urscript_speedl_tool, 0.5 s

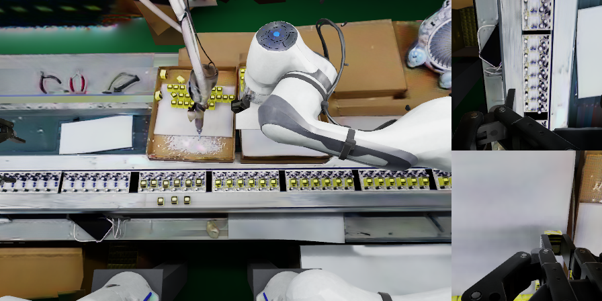R 74 692 315, -2 100 1, -100 -2 0, 17. L -486 561 147, 0 100 0, 0 0 100, 88. Camera 762, 0 96 29, 100 1 0

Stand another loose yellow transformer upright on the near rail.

speedl(in_tool([0.100, 0.068, -0.001, 0.00, 0.00, -0.01]), a=5) # right
rq_move(255) # right
speedl(in_tool([0.000, 0.000, 0.000, 0.00, 0.00, 0.00]), a=5) # left
rq_move(0) # left
